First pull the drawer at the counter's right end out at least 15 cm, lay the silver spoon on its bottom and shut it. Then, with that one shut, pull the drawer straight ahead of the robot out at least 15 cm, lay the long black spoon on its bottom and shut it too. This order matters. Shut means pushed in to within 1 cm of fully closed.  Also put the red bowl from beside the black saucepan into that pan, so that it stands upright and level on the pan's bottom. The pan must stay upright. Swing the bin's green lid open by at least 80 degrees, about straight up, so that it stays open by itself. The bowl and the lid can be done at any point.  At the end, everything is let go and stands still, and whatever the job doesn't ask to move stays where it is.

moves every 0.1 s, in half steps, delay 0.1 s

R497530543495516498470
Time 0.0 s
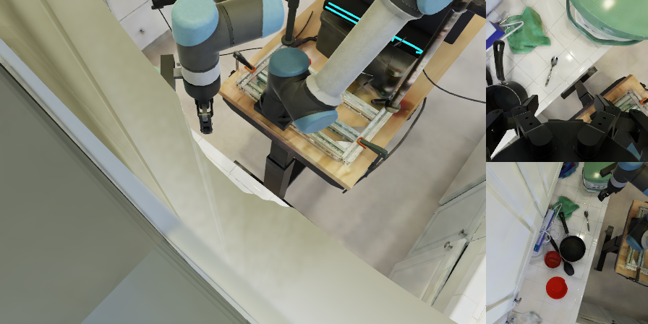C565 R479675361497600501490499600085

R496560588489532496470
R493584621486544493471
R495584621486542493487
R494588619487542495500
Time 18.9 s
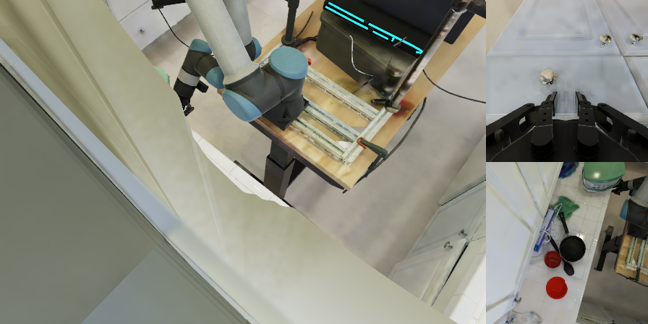C565 R432780426456575450575500434028

hold
hold
R522496505505482506506
R546492514512466512506
R568492505513442525506
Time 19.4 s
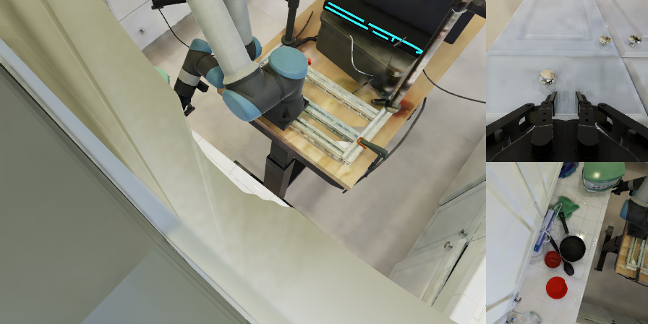C565 R435780426457575449578502438031

R570496486511432530500
R574498464507420534500
R576500459507420534500
R579500451504418533500
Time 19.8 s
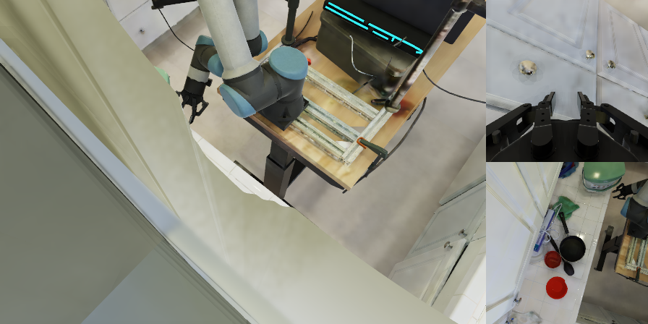C565 R447779423469571437595521477034

R580500449504418533500
R587500439502418534500
R591500435499418536500
R601504426492422536500
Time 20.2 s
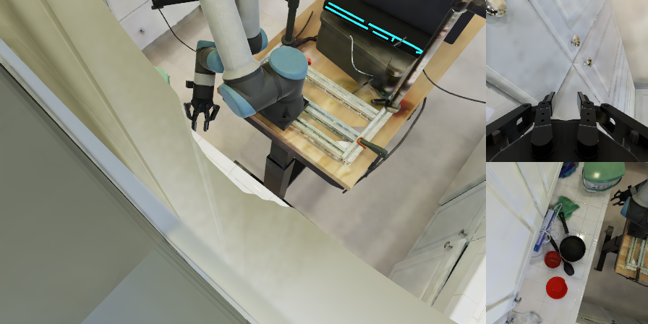C565 R462779413490568427588541526034

R604506420488422536500
R600510415483430534500
R592512417479438531500
R577518417475450527500
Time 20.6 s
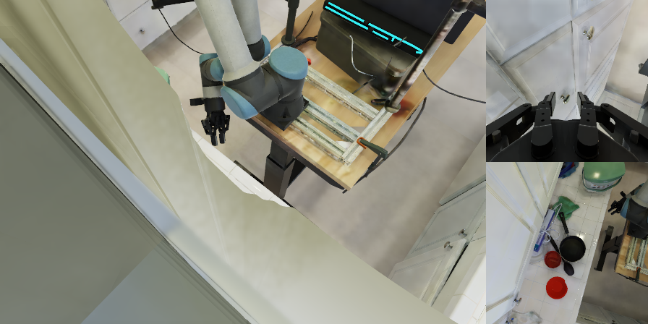C565 R480781399511562422556561556034

R566520418473456523500
R537514446482472513500
R518506477492488506500
hold
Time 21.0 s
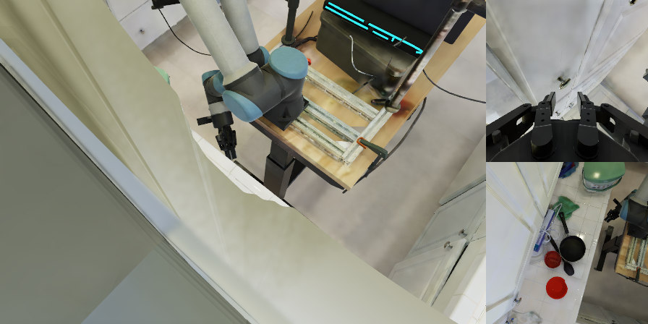C565 R490783387523553418534574558034

hold
hold
hold
R504514480499500498500
R508528459496500495500
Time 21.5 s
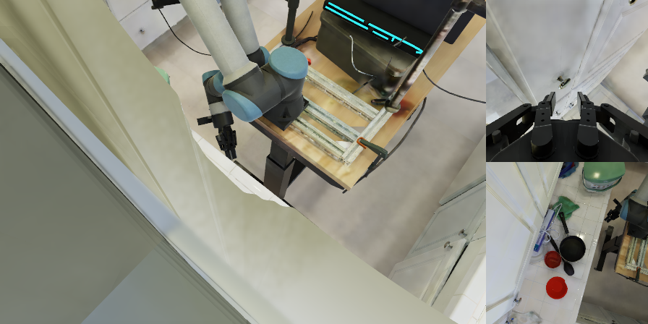C565 R491784386522553418534574557034

R511530451493500494500
R511524460494502496500
R508516474
R506512480
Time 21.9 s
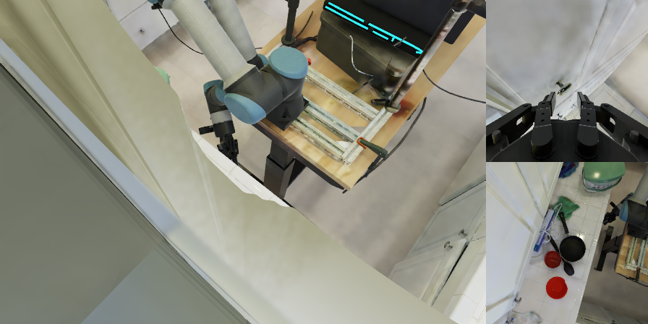C565 R492788379523550416536575555034

R502506490
R500502496
R505500506502500495500
R511498510505498491500
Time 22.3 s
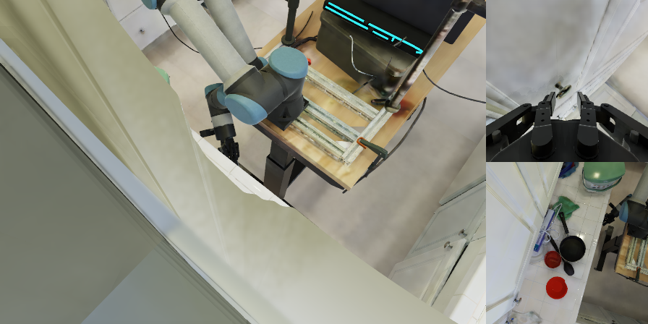C565 R493789377523550416537575555034

R518498520509498485500
R520498526512500483500
R528496533515498484500
R533496540517494488500
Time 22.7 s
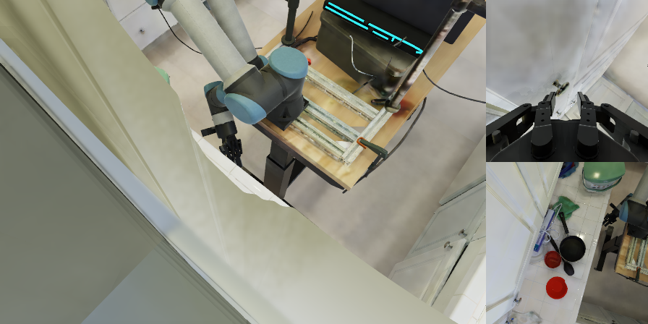C565 R496789381528552419543569559035

R534496542512490492500
R531496541508490494500
R520498526505494498500
R510498513
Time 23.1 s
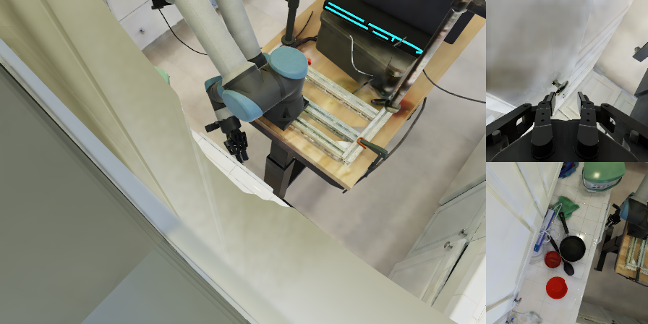C565 R502788387535555424543562565034

hold
hold
hold
R491488513503506497500
R481476526503512492500
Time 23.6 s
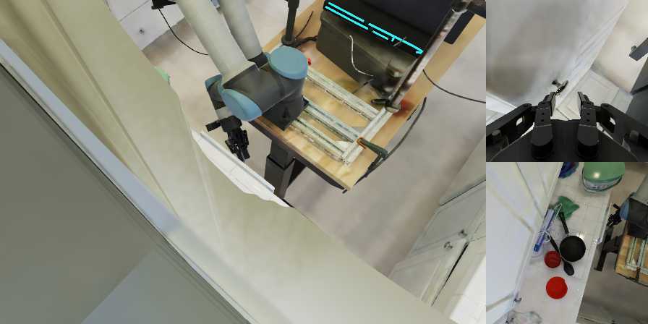C565 R502788388535556425543561566034

R460460542516526482506
R446454551526536475506
R440440551532544473505
R444430547527542477500
